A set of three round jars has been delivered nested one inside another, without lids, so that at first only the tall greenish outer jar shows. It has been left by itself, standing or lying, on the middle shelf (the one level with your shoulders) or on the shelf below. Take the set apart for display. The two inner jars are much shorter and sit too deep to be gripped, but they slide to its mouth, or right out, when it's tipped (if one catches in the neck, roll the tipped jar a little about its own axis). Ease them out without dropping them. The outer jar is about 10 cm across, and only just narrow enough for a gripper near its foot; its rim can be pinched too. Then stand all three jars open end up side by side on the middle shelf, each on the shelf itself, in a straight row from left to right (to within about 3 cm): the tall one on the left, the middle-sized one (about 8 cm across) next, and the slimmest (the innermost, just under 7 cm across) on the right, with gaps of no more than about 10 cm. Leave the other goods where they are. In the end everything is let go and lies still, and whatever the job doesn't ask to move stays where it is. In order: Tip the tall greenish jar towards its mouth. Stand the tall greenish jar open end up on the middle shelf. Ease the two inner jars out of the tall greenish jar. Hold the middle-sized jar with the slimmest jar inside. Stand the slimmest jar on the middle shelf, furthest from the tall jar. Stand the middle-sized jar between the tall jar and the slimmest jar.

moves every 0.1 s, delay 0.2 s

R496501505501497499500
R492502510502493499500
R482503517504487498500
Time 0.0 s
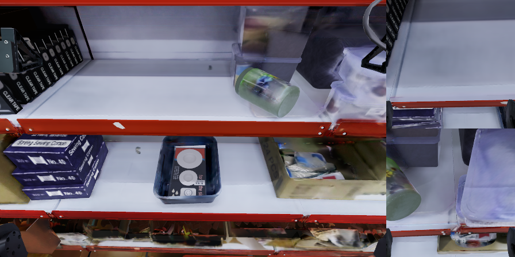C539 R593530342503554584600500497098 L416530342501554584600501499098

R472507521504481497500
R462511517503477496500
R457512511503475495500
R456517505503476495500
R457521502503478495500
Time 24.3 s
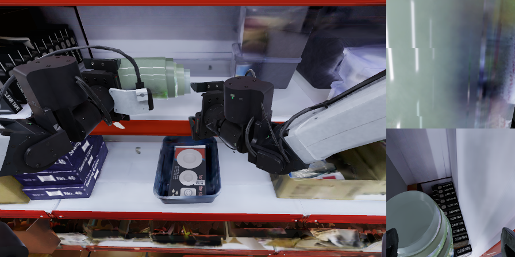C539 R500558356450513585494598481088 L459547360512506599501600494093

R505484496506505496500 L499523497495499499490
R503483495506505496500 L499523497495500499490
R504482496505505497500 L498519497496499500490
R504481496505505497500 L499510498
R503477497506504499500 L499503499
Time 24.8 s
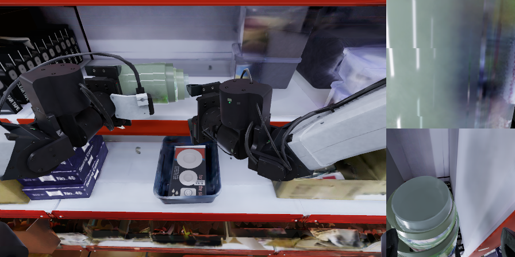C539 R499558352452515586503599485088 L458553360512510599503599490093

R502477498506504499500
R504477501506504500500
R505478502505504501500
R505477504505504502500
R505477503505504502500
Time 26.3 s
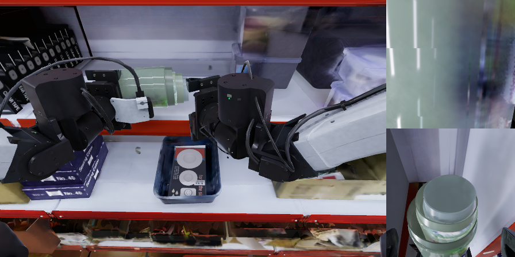C539 R499552351456511589504599490088 L458554360511510599504599489093

hold
R501499502499496500500 L501499500500500499490
R502498505499492500500
R502496508499485499500 L501497500500500496490
R503497511498479497500 L500496500500500494490
R501498510498474497500 L500494500501500492490
R497496508498471497500 L500493500501500492490
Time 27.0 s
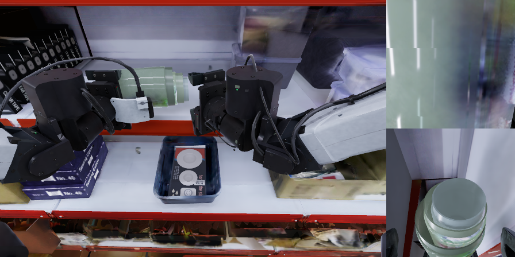C539 R501550354451510586504599490088 L458554360511510599504599489093

R494494505498469498500 L500493500501500492490
R494493503498468498500 L500492500501501493490
R492493502499468499500 L500493500501501494490
R491496501498469498500 L500493500501501496490
R485505500497476498500 L500493500501501496490
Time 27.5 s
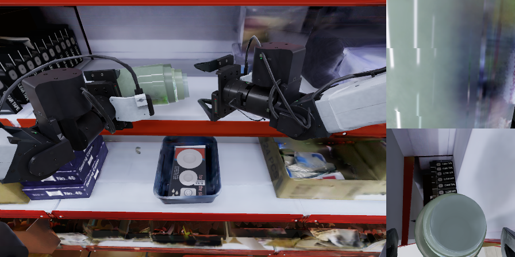C539 R504547361429514570509599490088 L458553360511510599510599489093

R482513498497483498500 L500492500502501497490
R483516498497489498500 L501493500
R487516501497493498500 L502496500
R490513502497495498500 L501497501
R490512503497496498500 L501497501
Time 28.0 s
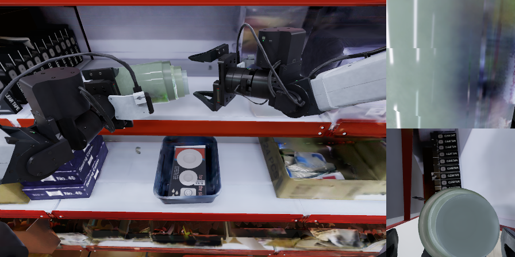C539 R500544363417514553511599492088 L458552359512509599513599490093

R490513503497497498500 L500497501
R488515502497497498500 L500497501
R490517501496497498500 L499497501
R493516501496498498500 L499498501
R495514501497498498500 L499498501
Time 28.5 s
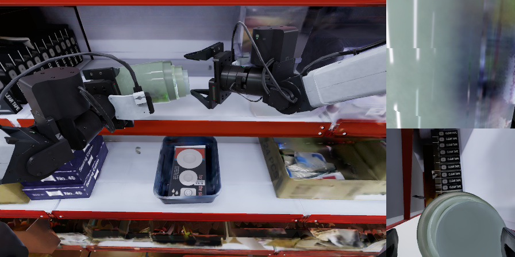C539 R497544364416513552512599493088 L459552359513508599513599490093

R496514500497498498500 L500498501
R496515500496498498500
R496515500496498498500
R496514499497498498500
R497511498497499499500
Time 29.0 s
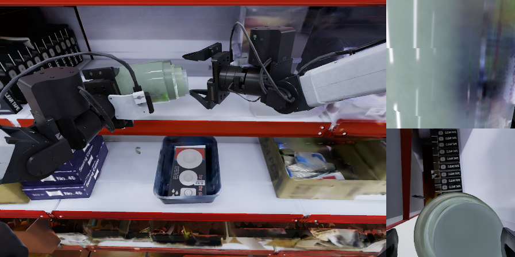C539 R497545365416514552512599493088 L458552359513508599513599490093

R498508498
R499506498
R499506498
R499505498
R500505498
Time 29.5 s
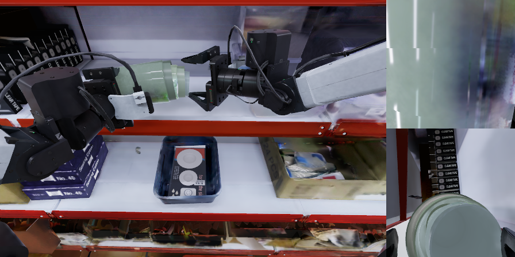C539 R496546365415515551513599492088 L458552359513508599513599490093

R500504498
R500504498
R500504498
R500504498
R500504498
R500504499
R501504499
R501503499
R501503499
R500502499 L500498500
L500497500
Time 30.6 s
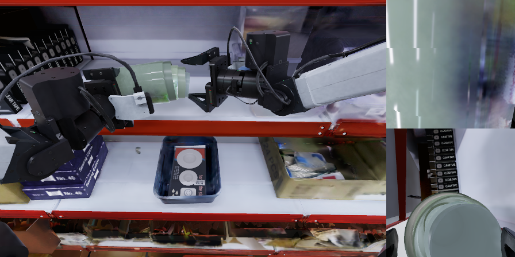C539 R496547365415516551513599491088 L458552359513509599513599490093

L500497500
L500497500
R502500500 L500497500
R503500500 L500497500
R506500500500499500508 L500497500
R508500500500499500508 L500497500
R508501500 L500496500
R507502499 L500495500
R506502500 L500496500
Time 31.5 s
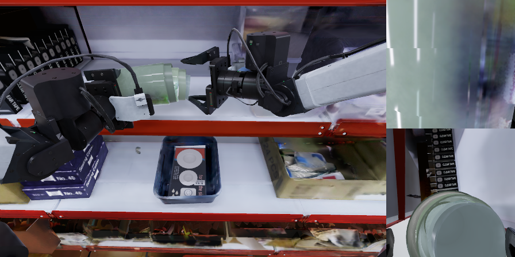C539 R496548364415516550513599490095 L459553359513510599511599489093

R506502500 L500496500
R506502501 L499496500
R506502501 L499496500
R506502501 L499496500
R506502501 L499496500
R505501501 L500497500
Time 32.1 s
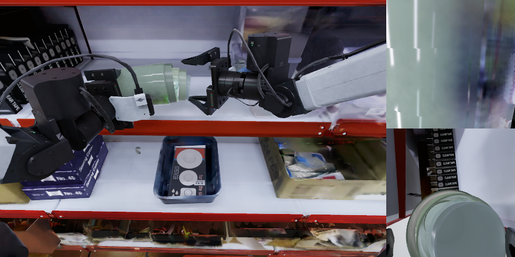C539 R496548364414515549512599491095 L459553359513510599511599489093

R503498502
R502493504 L499508499497500503490
R502493504 L499507499497500503490
R502493503 L499506499498500503490
R502493503 L499505499499500503490
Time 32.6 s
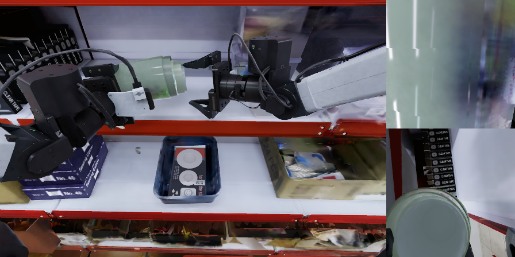C539 R497550363414517548513598489096 L459550360513507599516598491093

R501493503 L499506499499500503490
R501493503 L499506499499500503490
R501493502 L499505499499500503490
R501493502 L499505499499500503490
R500492502 L499505499499500503490
R500490502 L499506499499500503490
R499487502 L499506499
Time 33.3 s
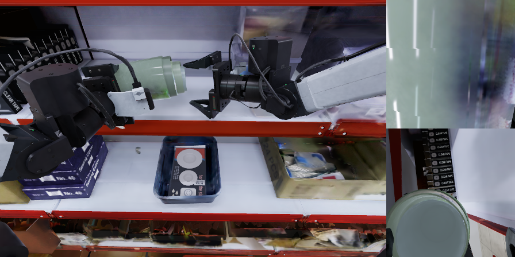C539 R497550364414517549513598488096 L459550360513507599516598491093

R498483502 L499506499
R496482502503501501500 L499505499
R494482501504501502500 L500506499
R493482501504501502500 L500506499
R492484500504500502500 L500506499
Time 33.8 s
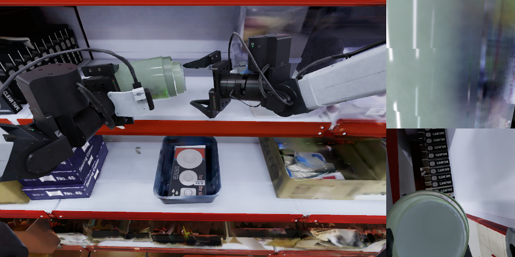C539 R498550364415520549515598487096 L459550360513507599515599491093

R493484500504500502500 L500506499
R493486499504499502500 L500506499
R493487498503499502500 L500505500
R493487498503499502500 L500503500
R493487498503499502500 L501502500
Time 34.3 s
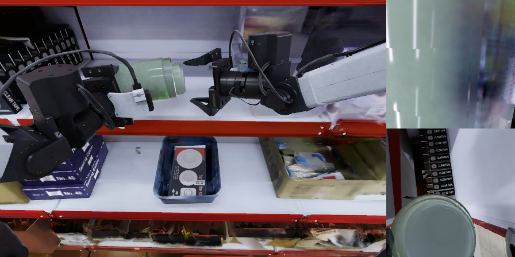C539 R498549365416519550515598487096 L458551359513507599514599491093

R493487498503499502500 L501503500
R494489499503499502500 L500503500
R497492499 L501502500
R499495500
R500498500
